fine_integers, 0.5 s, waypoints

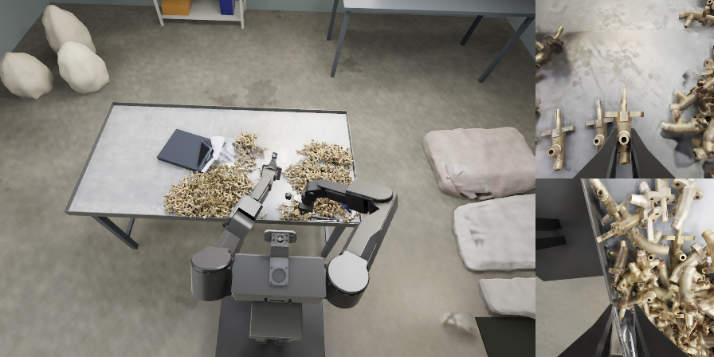R 406 -122 78, -18 13 -98, 97 -15 -20, 17. L 665 30 43, 68 -12 -72, -19 -98 -2, 12. Camera -194 29 1373, 52 2 -86, 5 -100 1
40590,-12239,7792,-22250,-18944,701,1746,66494,2964,4281,28450,-2893,11524,1151

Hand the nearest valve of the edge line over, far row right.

40133,-12207,6751,-22307,-18921,785,1822,66635,2331,3311,28448,-2848,11494,0
